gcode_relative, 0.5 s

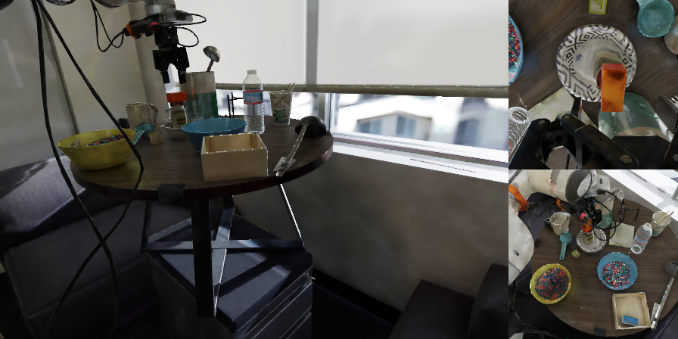R 691 141 167, 5 -1 -100, 9 100 -1, 85. Camera 62 -611 229, 75 55 -36, 57 -82 -5

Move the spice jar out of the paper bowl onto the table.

G91 G1 X-2.6 Y-0.7 Z-51.7 A0.1 B-0.1 C-1.0 S70.4
